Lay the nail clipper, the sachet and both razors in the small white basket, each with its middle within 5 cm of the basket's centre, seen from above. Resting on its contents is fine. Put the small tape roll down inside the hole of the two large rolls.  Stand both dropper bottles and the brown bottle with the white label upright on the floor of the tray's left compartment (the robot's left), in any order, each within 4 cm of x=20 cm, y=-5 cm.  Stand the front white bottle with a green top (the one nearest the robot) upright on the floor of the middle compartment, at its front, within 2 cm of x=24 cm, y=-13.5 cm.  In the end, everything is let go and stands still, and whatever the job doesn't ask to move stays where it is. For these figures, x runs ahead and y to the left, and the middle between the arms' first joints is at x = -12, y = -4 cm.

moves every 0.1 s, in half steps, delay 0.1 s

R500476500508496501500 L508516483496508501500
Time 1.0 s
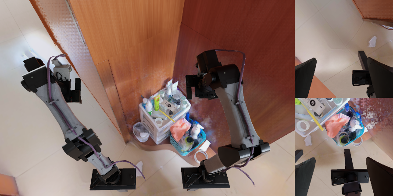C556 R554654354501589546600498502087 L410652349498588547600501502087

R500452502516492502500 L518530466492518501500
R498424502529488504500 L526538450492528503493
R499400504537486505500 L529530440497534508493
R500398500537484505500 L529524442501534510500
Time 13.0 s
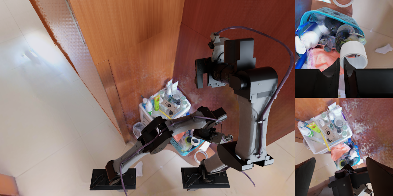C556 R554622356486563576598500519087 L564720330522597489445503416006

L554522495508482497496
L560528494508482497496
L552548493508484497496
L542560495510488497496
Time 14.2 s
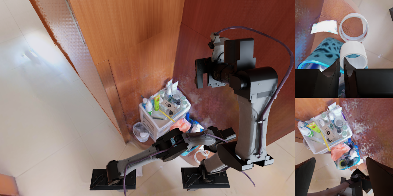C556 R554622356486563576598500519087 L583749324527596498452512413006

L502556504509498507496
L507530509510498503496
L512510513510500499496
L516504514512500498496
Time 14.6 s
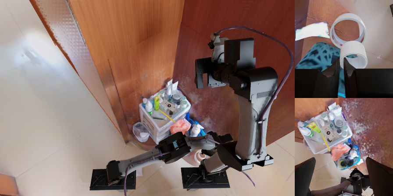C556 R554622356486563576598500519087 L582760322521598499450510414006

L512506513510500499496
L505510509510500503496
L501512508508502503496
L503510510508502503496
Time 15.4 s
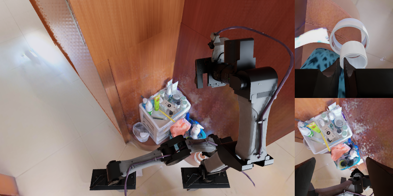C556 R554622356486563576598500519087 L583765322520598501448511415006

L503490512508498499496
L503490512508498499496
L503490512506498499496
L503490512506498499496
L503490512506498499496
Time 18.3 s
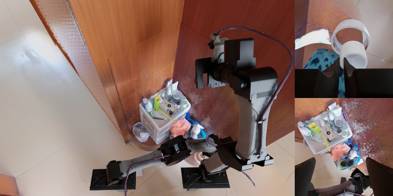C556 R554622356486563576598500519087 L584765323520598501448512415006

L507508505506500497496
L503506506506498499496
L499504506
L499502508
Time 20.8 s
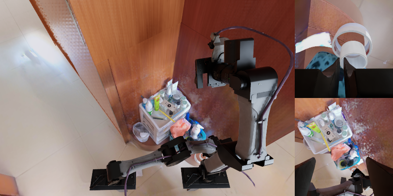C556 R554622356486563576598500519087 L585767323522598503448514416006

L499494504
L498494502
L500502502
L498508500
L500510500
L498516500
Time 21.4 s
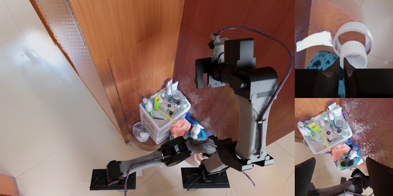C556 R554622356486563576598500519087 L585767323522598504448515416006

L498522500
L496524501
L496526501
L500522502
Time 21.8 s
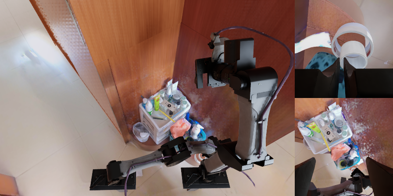C556 R554622356486563576598500519087 L584770323521598504448515416006

L504516501
L504516501
L504518501
L508514503
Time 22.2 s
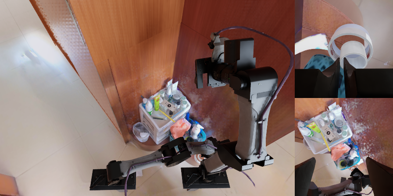C556 R554622356486563576598500519087 L584773323520598504448514416006

L510512503
L511510505501500494496
L510508503501500494496
L502514502
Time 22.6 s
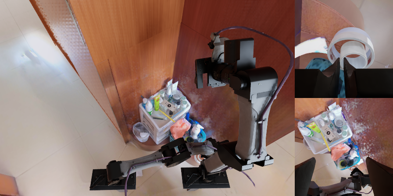C556 R554622356486563576598500519087 L585775323522597505448516416006

L494520499
L492524499
L490528497
L492530499
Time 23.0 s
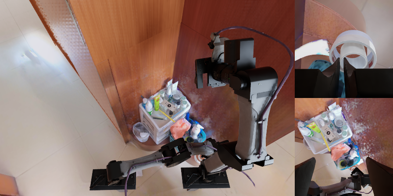C556 R554622356486563576598500519087 L585776323523597505448516416006

L492524499
L490526497
L486526498
L481528496499500506496
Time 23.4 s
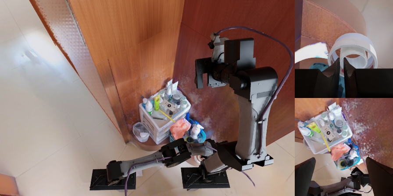C556 R554622356486563576598500519087 L585778323524597505448517416006

L479526495497500508496
L479528495497500508496
L479532495497500506496
L500500500500500500496
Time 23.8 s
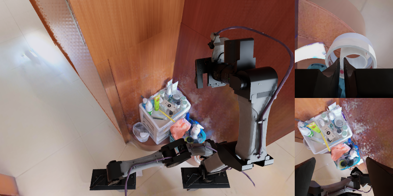C556 R554622356486563576598500519087 L585779323523597505448516416006

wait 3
L500500500500500500514
L500500500500500500508
L500500500500500500505
hold
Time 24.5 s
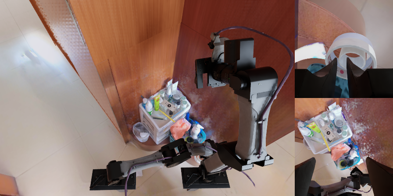C556 R554622356486563576598500519087 L585779323523597505448516416015

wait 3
L506482501500500498500
L515462504501500496500
L515444504
L519424506501500494500
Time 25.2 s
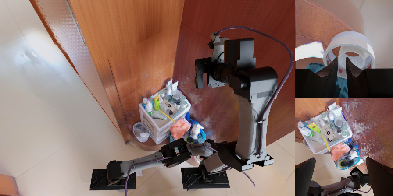C556 R554622356486563576598500519087 L584779323521598504448515416013

L519394508501498490500
L522366511500494486500
L526362513500494484500
L520360516496492482500
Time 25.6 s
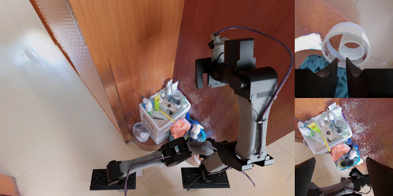C556 R554622356486563576598500519087 L582772322519598504448514416013

L502372514492490487500
L487378512489488489500
L486376516489490489500
L488370518489490489500
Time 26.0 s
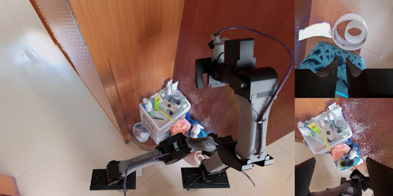C556 R554622356486563576598500519087 L581758323522598502450513415013

L490366515491492489500
L500394512493494489500
L495394511493496489500
L489390511491496491500
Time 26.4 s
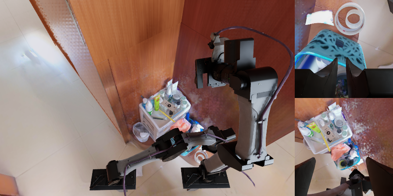C556 R554622356486563576598500519087 L578745324521598499452509413013

L490374513491494489500
L484364520494492483500
L474364521496488480500
L462380515496488484500
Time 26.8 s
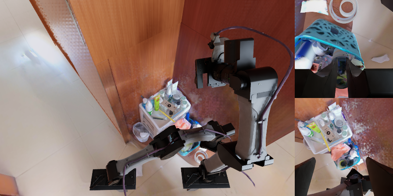C556 R554622356486563576598500519087 L573735325518598495453504412013

L445410513495486489500
L428436507493484493500
L416446509493482495500
L444450507495484493500
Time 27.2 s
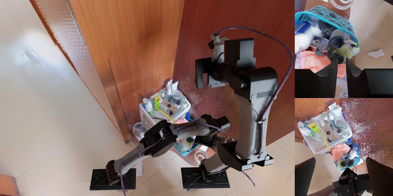C556 R554622356486563576598500519087 L563725326519598495458503409013

L447444509497484490500
L440444506497482490500
L420444506495480493500
L447446509497484490500
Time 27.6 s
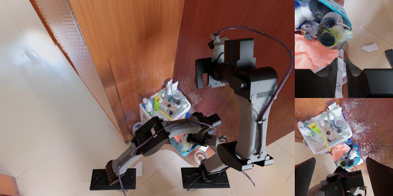C556 R554622356486563576598500519087 L552722326518598495464501407013

L447448509497484490500
L436454504497484490500
L418454504495480493500
L444454505497484490500
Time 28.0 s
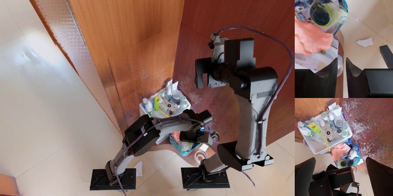C556 R554622356486563576598500519087 L541718327517598495471500404013

L446454505499484490500
L434460500497484492500
L415458501495482495500
L440460504497484492500
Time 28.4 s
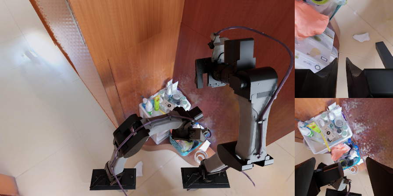C556 R554622356486563576598500519087 L531714328518598495478500403013

L439462500497484492500
L431468493497484494500
L412468493495480495500
L439470496497484492500
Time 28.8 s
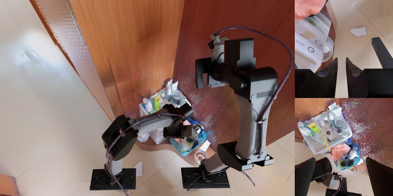C556 R554622356486563576598500519087 L520710329518598496485499401013

R496516501498498498495 L439472494499482492500
R490532501498496496495 L430476487499482494500
R488542500497494494500 L413474485499478494500
R493528495498494496500 L438476490499482492500
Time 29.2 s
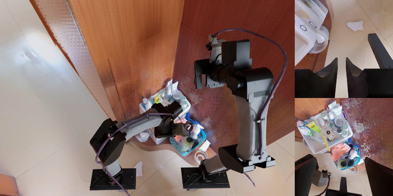C556 R553626357485564575598500520083 L508707328518598497493498400013

R491538493499492494492 L438478490499482492500
R486552498499490492492 L428484487499482494500
R479572497495488491495 L413482485499478494500
R488550498497490492500 L440482489501484494500
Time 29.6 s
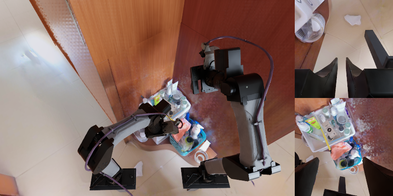C556 R550634357483566573597498525075 L497705327519598499504498400013

R488552498497490490491 L442484487501486494500
R486558500499490490491 L432486484499486494500
R481572496497488488495 L413484485499482494500
R490552497497492490500 L442484489501488492500
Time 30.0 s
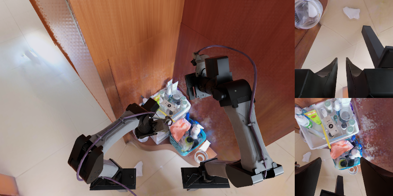C556 R546644357480568570595496531067 L485702326519598501514498401013

R490554499497490490491 L444488487501490494500
R486558502501490490491 L435490484499488494500
R482574498498488488495 L419488484501484494500
R490554497497490490500 L446490489503492492500
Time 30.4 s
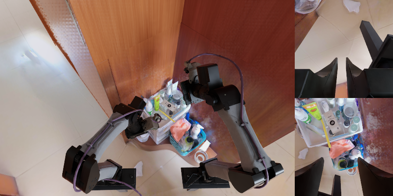C556 R543655358478571567593493537058 L474700325519598503524498403013

R490554499497492488492 L446492487503494494500
R484556502499490490492 L437492484501490494500
R480576501497486488495 L423488483501486494500
R490554499497490490500 L450492488503494494500
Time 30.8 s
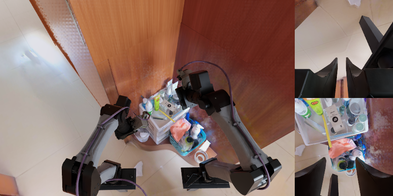C556 R540666358477573564590490543051 L462698324520598504533497406013

R490554497499490490491 L450492490505496493500
R484560502499488490491 L442488489505492493500
R482580498496486486495 L428484489505488493500
R480584501494486487491 L439484494509492493500
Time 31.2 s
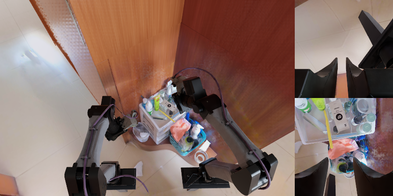C556 R537676358476575561587488549042 L451697322520598504542496409013

R480588503494486487491 L450480502511496495500
R480592503492486485495 L456480506511498495500
R490566499495490489500 L475484507509500495500
R494562499497492490495 L491488507510504497500
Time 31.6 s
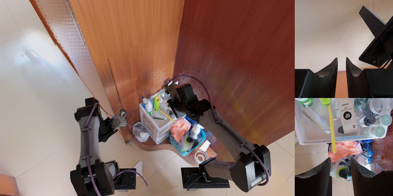C556 R533690359475578557582486556033 L441696320521598506548495412013

R494558501501494494495 L503488508510504497500
R494564499499494492500 L503488506508502497500
R498564496497496492500 L505488505507500495500
R500546498499496492500 L505488505507498495500
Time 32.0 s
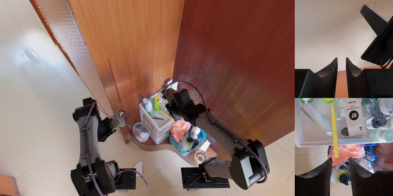C556 R531698359474578557580484558029 L440696320521598506546496411013

R501538496 L505488505507498495500
R502532498501498496500 L503490506508498497500
R504532498 L503490506508498497500
R503532496499500496500 L503490506508498497500
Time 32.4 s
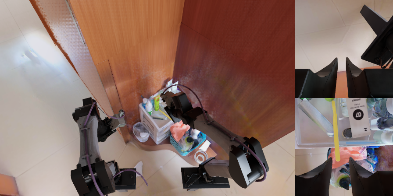C556 R530703359473577558579483559029 L441695320521598506545496411013

R504528498 L505490505508498497500
R504528498502500498500 L504490503508498497500
R504528498 L502490504506498497500
R503524496 L502490504506498497500
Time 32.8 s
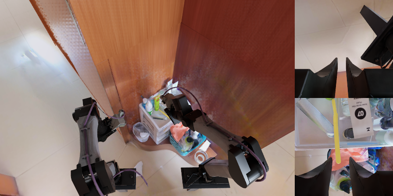C556 R530707359473576559579483559029 L441695320521597506545496411013

R504516498 L503490506508498497500
R502510500 L502490504506498497500
R502510498 L502490504506498497500
R502510498 L502492504506498497500
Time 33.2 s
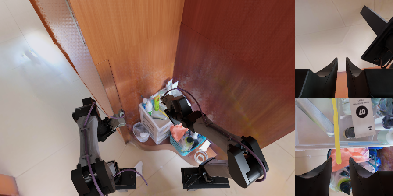C556 R531708359473576559579483559029 L441695321522597507546496411013

R502510498 L502492504506498497500
R502510500 L502492504506498497500
R502510500 L502492504506498497500
R504508499 L502492504506498497500
R504506499 L502492504506498497500
R502506500 L502492504
R502506500 L502494502
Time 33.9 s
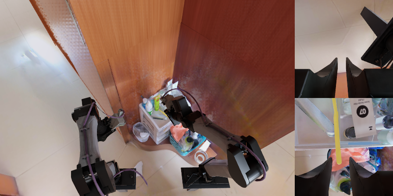C556 R531708359473576558579483559029 L441695321522597508546497411013

R502506500 L502496500
R504506499
R502506500
R502506500
R502506500
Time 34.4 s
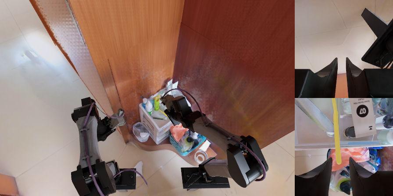C556 R531709359473577558579482559029 L441694321523597509546498411013

R502504500
R502504500
R502504498
R502504498
R502504500
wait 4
R500516500498500496500
R500524498493500495500
R499530496491498495500
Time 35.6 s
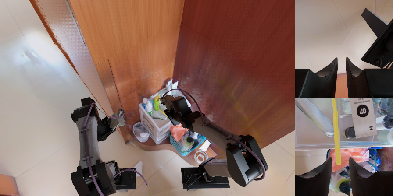C556 R531710359474577558578482559029 L441694321523597510546498411013

R499524496493500495500
R500518498494500497500
R498518498
R498516500496500499500
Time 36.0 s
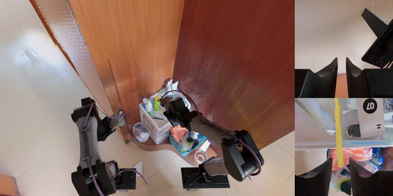C556 R531714358476580554578482560029 L441694321523597510546498411013

R498516498496500499500
R500512498
R498506498
R498502500
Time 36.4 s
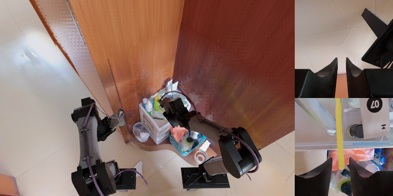C556 R531717358477582553577483561029 L441694321523597510546498411013

hold
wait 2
R500500500498500500471
R500500500498500500471
R498500500500500500489
